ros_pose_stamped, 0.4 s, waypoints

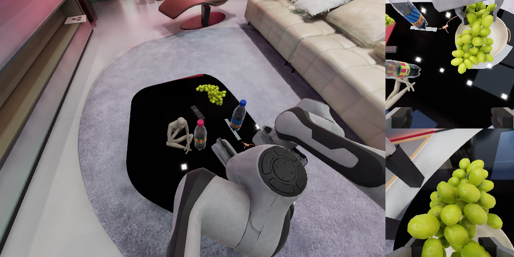R 654 -215 170, -32 46 -83, 94 21 -25, 49. L 613 -39 291, 30 -2 -96, -88 -40 -26, 77. Camera 484 97 771, 55 -7 -83, -19 -98 -4
right_pose: {position: {x: 0.6542, y: -0.2151, z: 0.1703}, orientation: {x: -0.624, y: -0.724, z: -0.070, w: 0.285}}
right_gripper: {position: 0.0486}
left_pose: {position: {x: 0.6133, y: -0.0385, z: 0.2913}, orientation: {x: -0.827, y: 0.542, z: -0.131, w: 0.073}}
left_gripper: {position: 0.0768}

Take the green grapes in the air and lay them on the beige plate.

right_pose: {position: {x: 0.6514, y: -0.2465, z: 0.1338}, orientation: {x: -0.632, y: -0.727, z: -0.031, w: 0.266}}
right_gripper: {position: 0.0422}
left_pose: {position: {x: 0.6097, y: -0.0405, z: 0.2883}, orientation: {x: -0.826, y: 0.546, z: -0.127, w: 0.056}}
left_gripper: {position: 0.0780}
